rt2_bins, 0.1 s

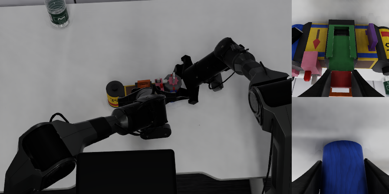R 380 -89 30, -4 61 -79, -100 -6 0, 49. L 328 -7 111, 59 4 -80, -6 100 0, 23. Camera -193 17 1144, 45 -2 -89, -5 -100 0

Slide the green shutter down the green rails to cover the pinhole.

0 128 128 128 128 128 128 160 128 128 126 128 128 128 225
